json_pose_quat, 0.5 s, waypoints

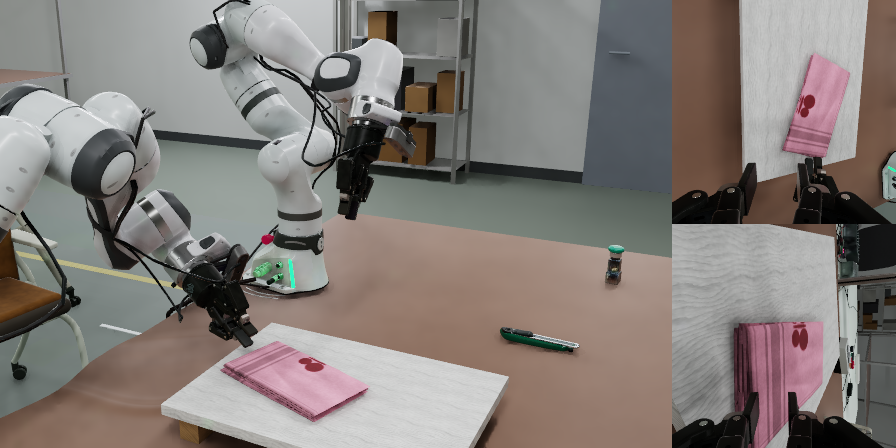R 172 21 120, 85 -26 -47, 45 -14 88, 29. L 282 223 325, 0 -50 -87, 2 -87 50, 37. Camera 899 -1049 757, -43 85 -31, 89 45 0
{"right": {"position": [0.172, 0.021, 0.120], "rotation": [0.413, 0.689, 0.509, 0.308], "gripper": 0.029}, "left": {"position": [0.282, 0.223, 0.325], "rotation": [0.258, 0.966, 0.008, -0.001], "gripper": 0.037}}

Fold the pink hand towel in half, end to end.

{"right": {"position": [0.150, 0.027, 0.134], "rotation": [0.407, 0.693, 0.514, 0.300], "gripper": 0.028}, "left": {"gripper": 0.038}}
